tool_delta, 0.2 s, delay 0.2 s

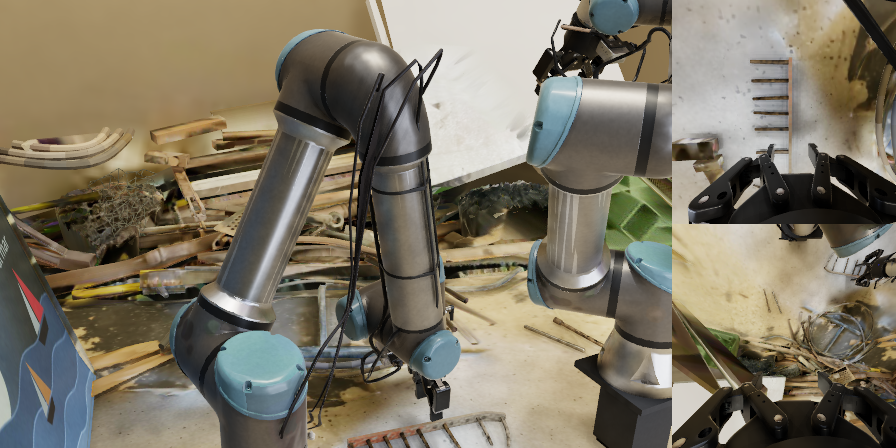R 434 369 1507, -20 88 42, -91 0 -42, 87. L 171 872 1183, 10 99 12, -32 -8 95, 59. Camera 938, 0 40 92, 100 0 0

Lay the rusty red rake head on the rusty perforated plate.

L501500520501500502476
